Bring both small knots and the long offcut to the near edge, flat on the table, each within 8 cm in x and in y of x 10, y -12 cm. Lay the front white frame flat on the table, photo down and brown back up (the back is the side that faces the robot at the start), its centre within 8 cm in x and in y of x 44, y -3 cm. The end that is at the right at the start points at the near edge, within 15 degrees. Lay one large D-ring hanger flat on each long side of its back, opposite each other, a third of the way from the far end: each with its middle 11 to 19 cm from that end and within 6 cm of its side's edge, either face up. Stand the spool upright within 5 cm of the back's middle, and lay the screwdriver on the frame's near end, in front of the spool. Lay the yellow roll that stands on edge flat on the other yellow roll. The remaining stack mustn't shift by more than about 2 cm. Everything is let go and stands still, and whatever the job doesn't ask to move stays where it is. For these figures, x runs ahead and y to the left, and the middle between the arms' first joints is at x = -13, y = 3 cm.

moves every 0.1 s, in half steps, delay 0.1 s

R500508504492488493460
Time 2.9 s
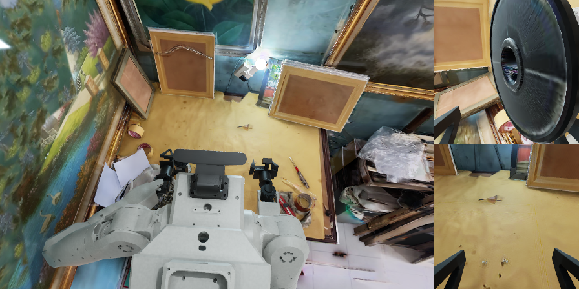C561 R560791387503535594600502496089e550781230 L438795395505537593498593463089e359754272

R493520508483476485460 L502500497
R498524511479472480460 L502500497
R501518517483472478468
R500522516482472480484
R497524512479470480495
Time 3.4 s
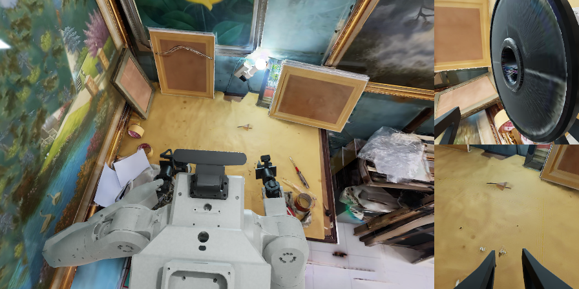C561 R559795389489550586598489518022e567781235 L438795395505537593498593463089e359754272

R502522513480472479500
R502520515483472478500
R502522515482472480500
R503522514479472480500
R508520514480472479500
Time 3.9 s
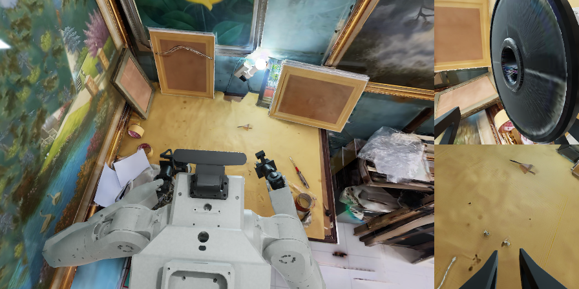C561 R557801391478566572587480545022e590778247 L438795395505537593498593463089e359754272

R509518517483472478500
R510518515483474478500
R511518516482474480500
R510516518482472480500
R515516521483474478500
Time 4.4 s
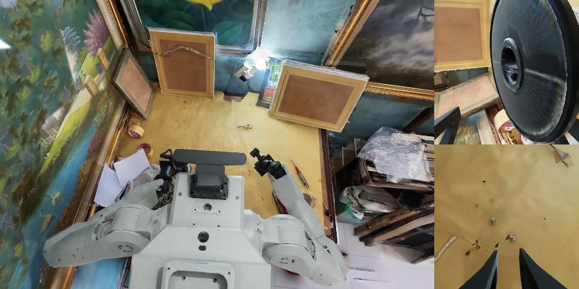C561 R556806393474579555571477567022e609771262 L438795395505537593498593463089e359754272

R517514522484474476500
R514512523483474478500
R513514522483474478500
R516514524481474477500
R516514524479472476500e524462592
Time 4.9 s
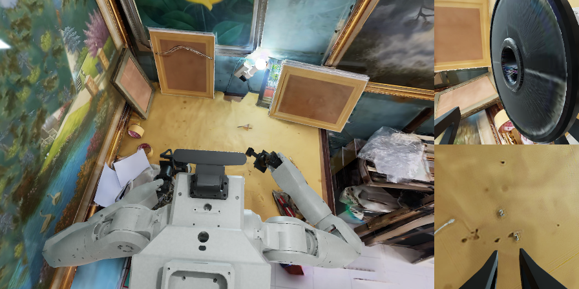C561 R555811395477591535547479586022e622761283 L438795395505537593498593463089e359754272

R515514525479468476500e516464594
R513514529478466475500e510466597
R511516528478466475500e502470597
R511514528479466473500e495474593
R512512526479470476500e490480583
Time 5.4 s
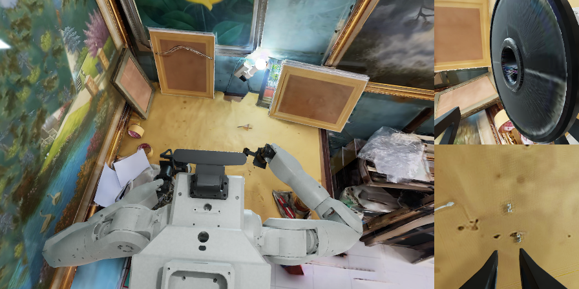C561 R556816397487598516525488596022e623755298 L438795395505537593498593463089e359754272

R510508527484474481500e486486571
R502506527489478484500e483492560
R498506522489482487500
R498508515488482488500
R498506511492490493500
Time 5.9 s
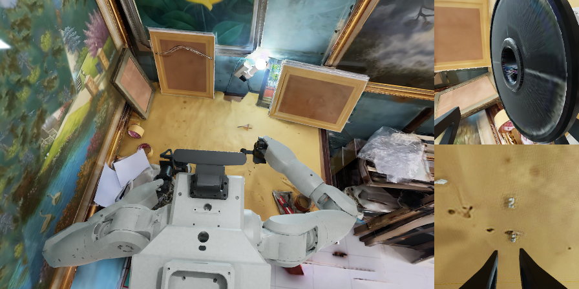C561 R557820400499600501504499600022e621753311 L438795395505537593498593463089e359754272

R500496512
R502498504
hold
hold
R502508501
R502514504
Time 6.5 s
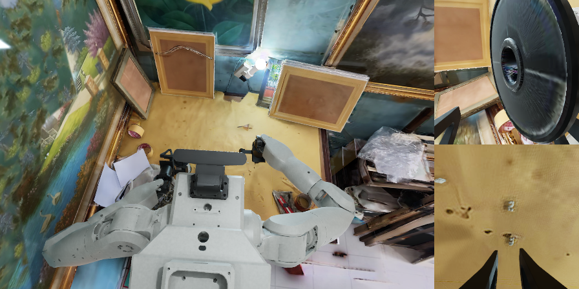C561 R557820401500600500503500600022e620753314 L438795395505537593498593463089e359754272

R502514504
R499514502
R496516502
R499516502
R499516502
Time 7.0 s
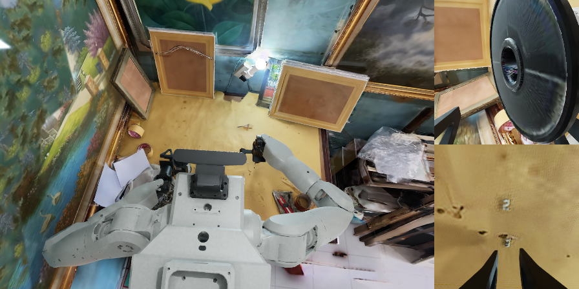C561 R558822403500600500504500600022e619753314 L438795395505537593498593463089e359754272

R500516500
R498512499
R497514498
R498516496
R498520496
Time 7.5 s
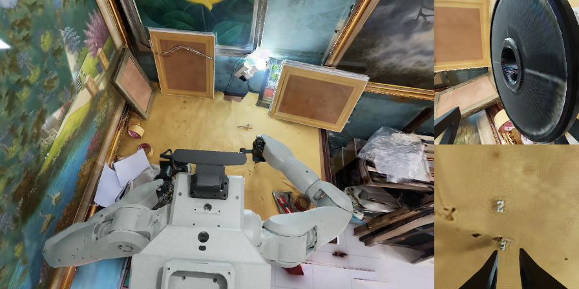C561 R558824404500600501504499600022e618754314 L438795395505537593498593463089e359754272

R499522495e487518490
R498522496e486520489
R493524491
R493520491
R497520493
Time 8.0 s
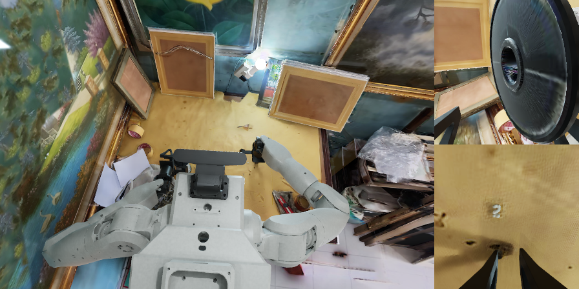C561 R558826404500600501504499600022e616756313 L438795395505537593498593463089e359754272

R500500500500500500500
R500500500
hold
R501504498
R501504498500500500495
R500504500500500500495
R500504500500500500495
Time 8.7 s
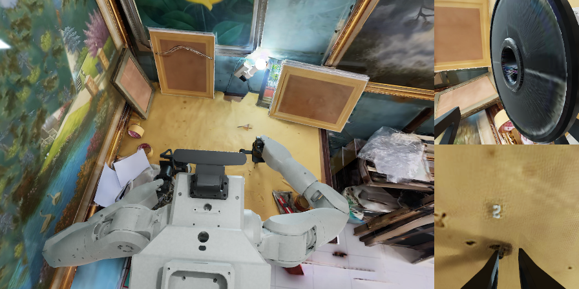C561 R558826404500600502503498600017e616757313 L438795395505537593498593463089e359754272

R501502498500500500495
R501502498498500499495
R499502497500500500495
R501502498500500500495
R500502500500500500495
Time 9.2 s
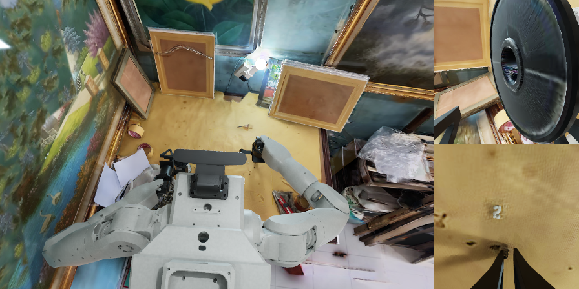C561 R558826404500600501503499600006e616757313 L438795395505537593498593463089e359754272

R500502500500500500495
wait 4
R501502498500500500508
hold
hold
hold
R498474496497500501524
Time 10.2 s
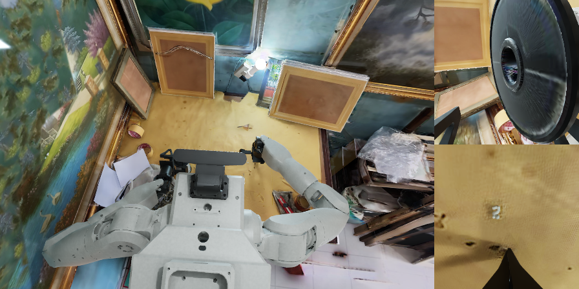C561 R558827404500600502503498600000e616756313 L438795395505537593498593463089e359754272

R498448492497498501524
R498456496498498499515
R501474505
R501486510
R499490506
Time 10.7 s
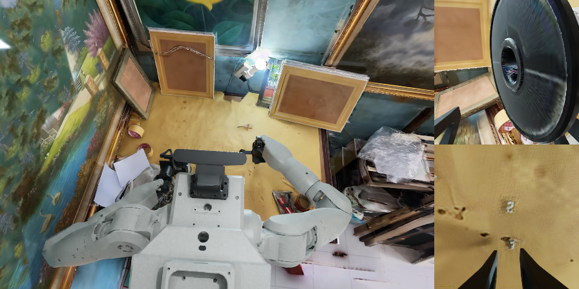C561 R558823402501600499501501600023e618755313 L438795395505537593498593463089e359754272

R497490505
R499490506
R497492505
R500494504
R499496502
hold
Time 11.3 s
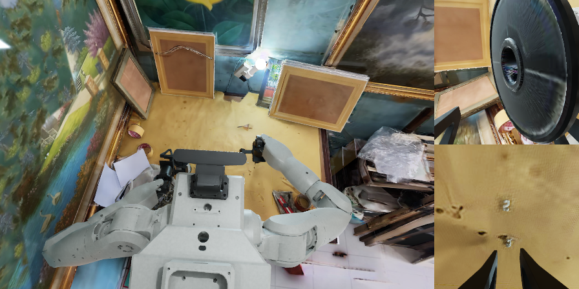C561 R558822402501600500502500600023e618755313 L438795395505537593498593463089e359754272

hold
R500506500
R498512499
R498514496
R498516496
R497518498
R497514498
R496514495
R496516495
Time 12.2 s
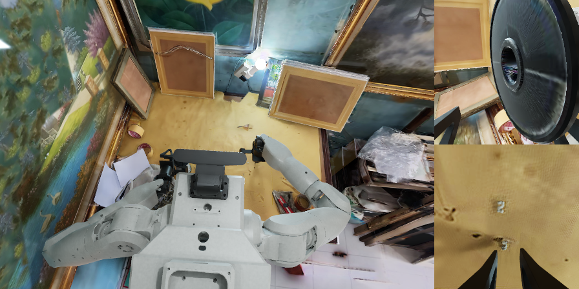C561 R558823404501600501503499600023e617755314 L438795395505537593498593463089e359754272

R499520495
R497520493
R497520493
R496520495
R496520495
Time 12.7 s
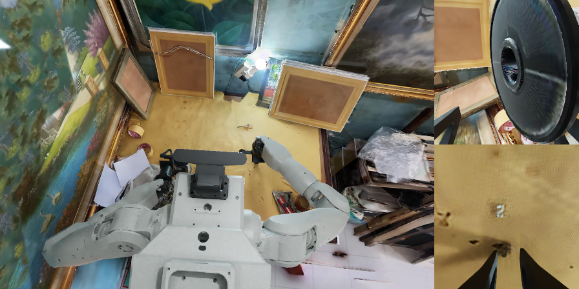C561 R558827404501600501503499600023e616756313 L438795395505537593498593463089e359754272

R496518495
R496518495
R497520493e488518488
R500500500
R500500500
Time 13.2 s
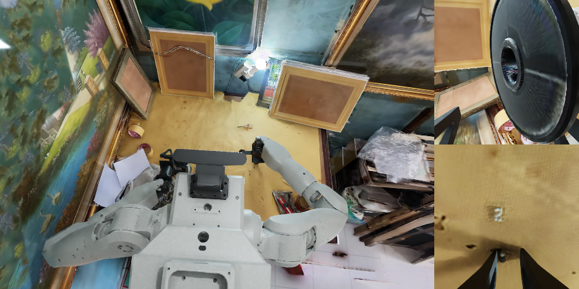C561 R558828404501600500503500600023e615758313 L438795395505537593498593463089e359754272

hold
hold
R501506494500500500495
R501506491500500500495
R501504494500500500495
R500504496500500500495
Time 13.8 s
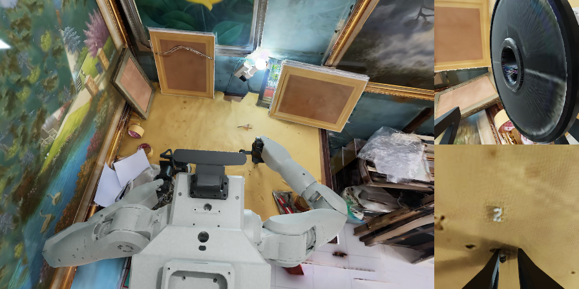C561 R558828404501600500503500600018e615758313 L438795395505537593498593463089e359754272

R500504496500500500495
R502504497500500500495
R501504498500500500495
R501502498500500500495
R498502499500500500495
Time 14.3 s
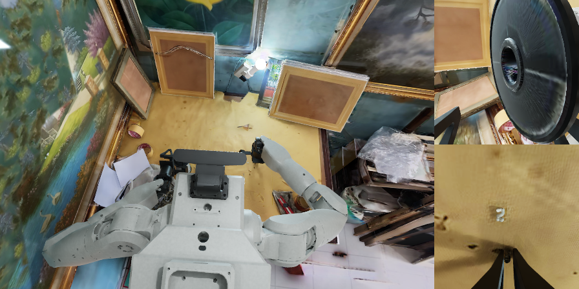C561 R558828404500600500503500600006e615758312 L438795395505537593498593463089e359754272

R499502497500500500495
hold
hold
hold
R500502500500500500508
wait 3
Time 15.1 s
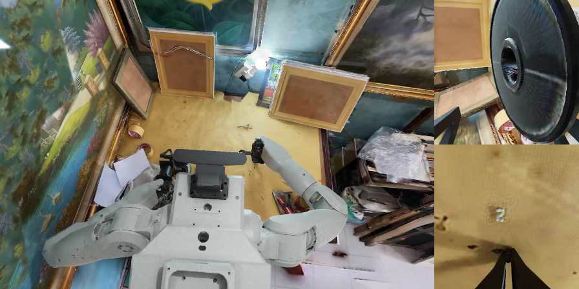C561 R558828403500600501503499600005e615758312 L438795395505537593498593463089e359754272

R499472486500496500500
R497444470500492500500
R498452450500488500500
R498478441500486500500
R498496429498484499500
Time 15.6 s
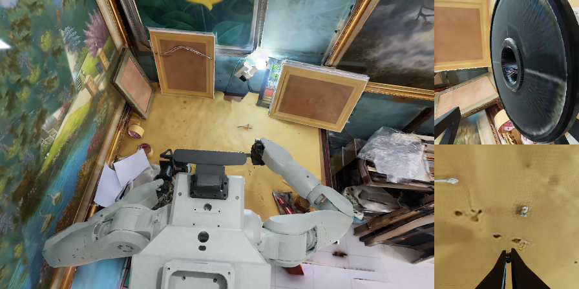C561 R556820396500600502495498600005e620755308 L438795395505537593498593463089e359754272

R494502424498482499500
R495498427498482499500
R495494431500482500500
R496494432500482500500
R497494431500482500500
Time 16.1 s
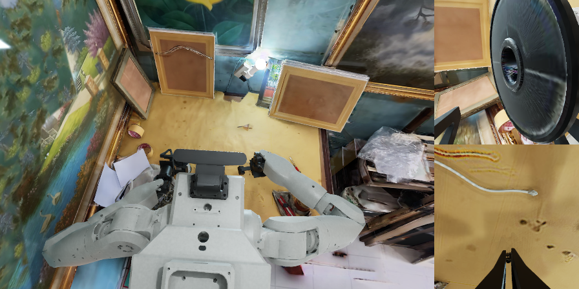C561 R554821379500600501482499598005e627751300 L438795395505537593498593463089e359754272

R496496430498482499500
R496496430498482499500
R496494432500482500500
R496494432500482500500
R498496429498482499500
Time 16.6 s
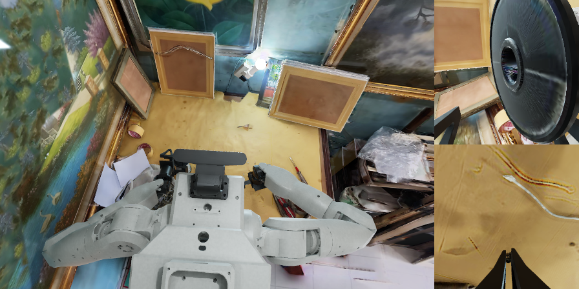C561 R552821360500600501466499594005e633746291 L438795395505537593498593463089e359754272

R496496430498482499500
R495494431500482500500
R495494434500484500500
R499494460498490499500
R500496465498490499500
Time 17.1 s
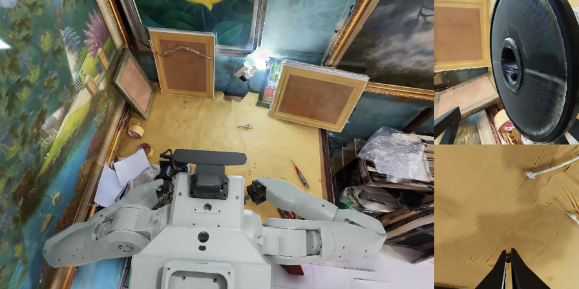C561 R550821344500600500453500588005e637741284 L438795395505537593498593463089e359754272

R497496466500490500500
R497496463500490500500
R500498469498492499500
R500506484
R501510491500496500500
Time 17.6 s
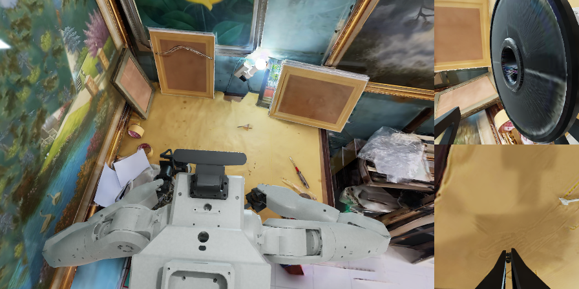C561 R549822337500600500448500585005e638740282 L438795395505537593498593463089e359754272

R501512491
R501510491e496508488
R501510491501498498500e496508488
R497512489500496500500
R496510491
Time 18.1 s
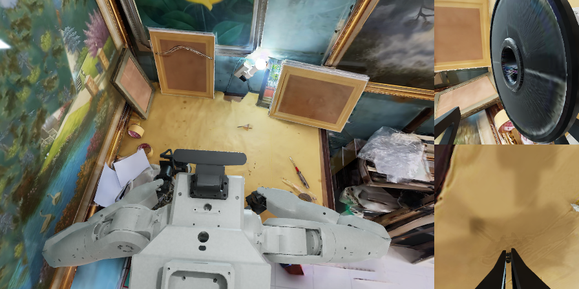C561 R549825334500600501446500584005e638740279 L438795395505537593498593463089e359754272

R498506499500498500517
R499504502500498500517
R498500503500500500511
hold
hold
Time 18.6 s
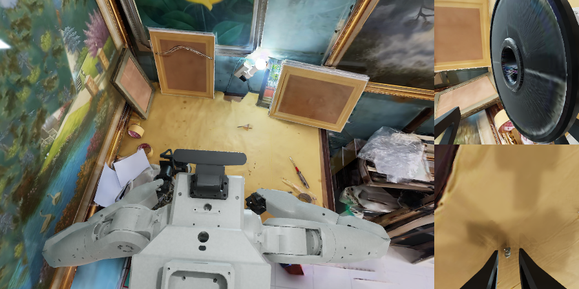C561 R549826334500600501445499584021e638741280 L438795395505537593498593463089e359754272

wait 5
R499472518500504500505
R499444532500508500505
R497456556502512501500
R498482578504516500500
R500502577501520498500
R493504573500518500500
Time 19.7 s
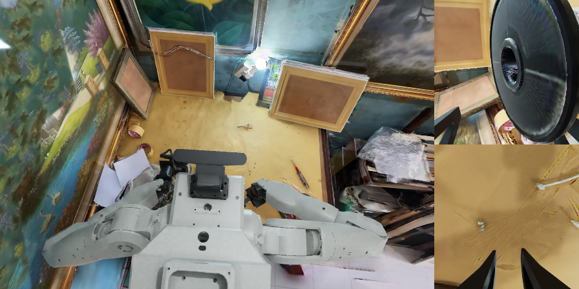C561 R549820346501600501455500589025e636743284 L438795395505537593498593463089e359754272

R492500575500518500500
R493500578502518501500
R493498578502518501500
R494500576500518500500
R495500574500520500500
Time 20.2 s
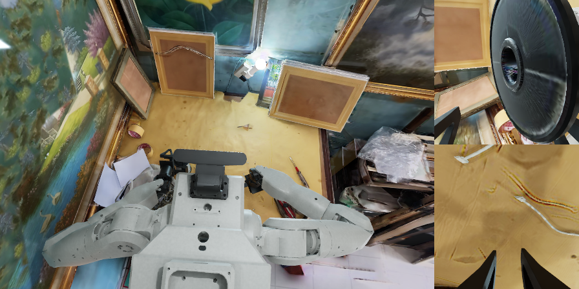C561 R548821363501600500468501595025e629751293 L438795395505537593498593463089e359754272

R493498578502520501500
R494498576502518501500
R494500576500518500500
R494498576500518500500
R491498576502518501500
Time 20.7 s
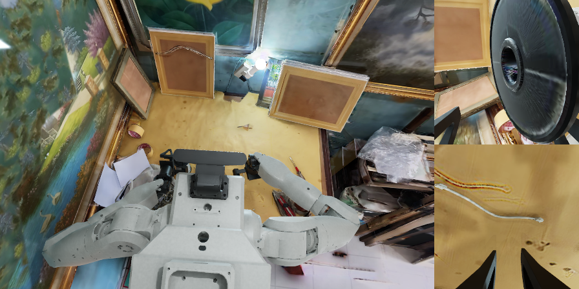C561 R548822381501600500484500599025e621756302 L438795395505537593498593463089e359754272

R493496570502518501500
R494498560500516500500
R494498548500512500500
R497498528500506500500
R498498522500506500500
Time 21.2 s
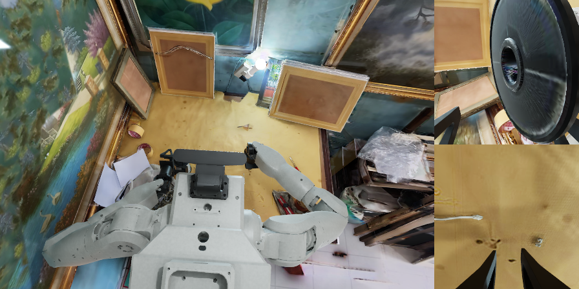C561 R546822394501600500495500600025e615760310 L438795395505537593498593463089e359754272

R500498523500506500500
R501498526500506500500
R498496522
R499496521502506501500
R500498519
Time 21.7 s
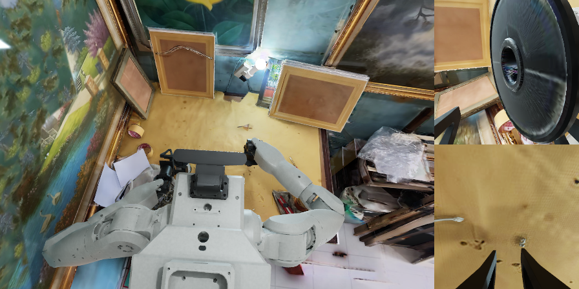C561 R546822399501600500499500600025e612760313 L438795395505537593498593463089e359754272

R501498517500506500500
R500498516
R497498512
R499496506e504492509
Re506492506
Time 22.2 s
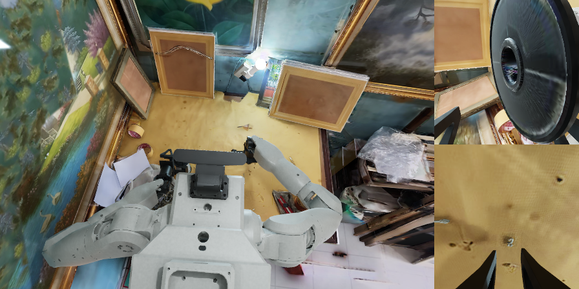C561 R546822401500600500502500600025e611761314 L438795395505537593498593463089e359754272

R503496502
R508498502
R508498502
R505498503
hold
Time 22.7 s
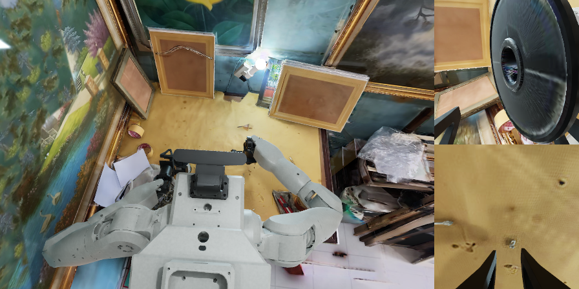C561 R546822401500600499501501600025e611760315 L438795395505537593498593463089e359754272

hold
hold
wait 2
R501506498
R501512498
R502516497
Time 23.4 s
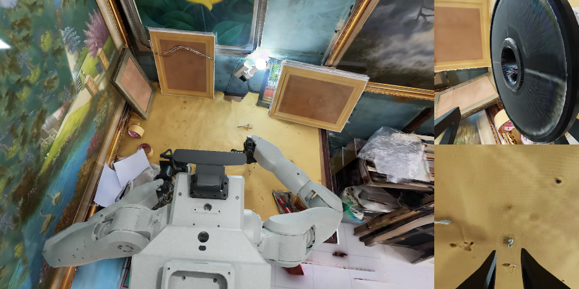C561 R546822402501600501502499600025e611760315 L438795395505537593498593463089e359754272

R500516496
R499518497
R498516496
R495518492
R493518491
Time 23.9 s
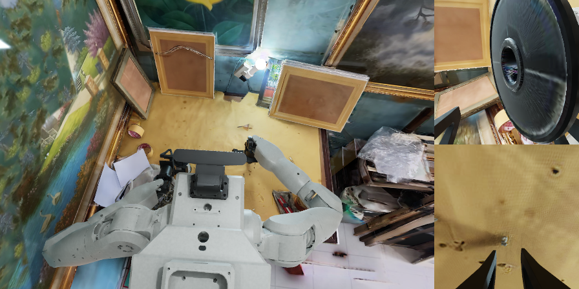C561 R548824403501600501503499600025e611760315 L438795395505537593498593463089e359754272

R492518493
R492518493
R492518493
R492518493
R492518493
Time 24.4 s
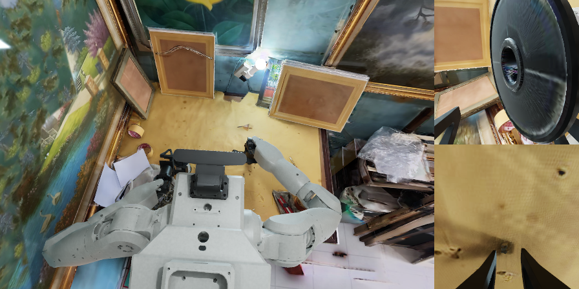C561 R548827403501600501503499600025e610761315 L438795395505537593498593463089e359754272

R492520493
R492514493499498502495
R494510494499498502495
R500500500500500500495
R500500500500500500495
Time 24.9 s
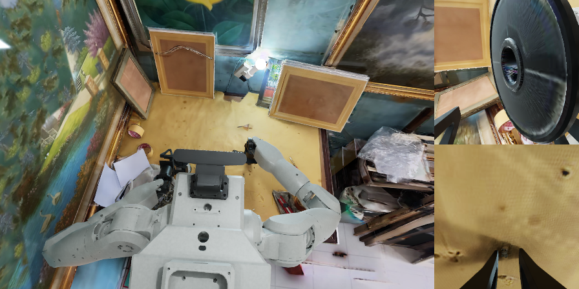C561 R548828403501600501503499600020e610762314 L438795395505537593498593463089e359754272

R498502499500500500495
R498504496499498502495
R498502496499498502495
R498502496498500499495
R496504495498500499495
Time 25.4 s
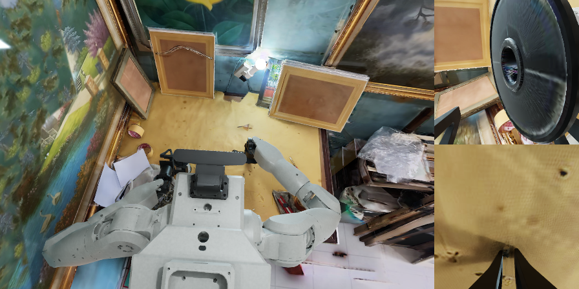C561 R548828403501600501503499600010e610762314 L438795395505537593498593463089e359754272

R497502498500500500495
R498504496499498502495
hold
hold
R500500500500500500508
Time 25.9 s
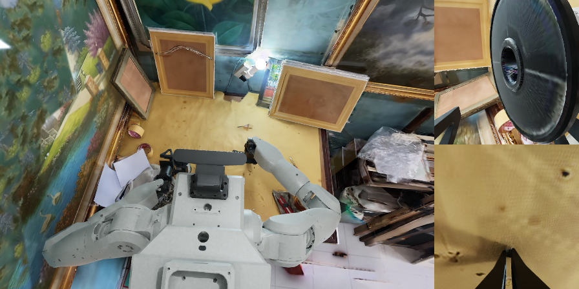C561 R548828403501600501503499600005e610762314 L438795395505537593498593463089e359754272

hold
hold
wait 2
R499474486500496500500
R500446472500490500500
R506452452500482500500
